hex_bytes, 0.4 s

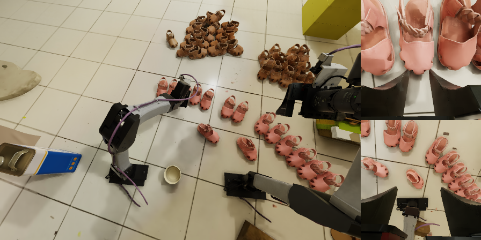R 382 414 177, 7 89 46, 99 -2 -11, 87. L -14 692 383, 21 75 63, 95 0 -32, 39. Camera 728, -4 94 34, 100 4 0

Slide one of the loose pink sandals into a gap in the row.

80080080080080080000080F80681E8008008008F3
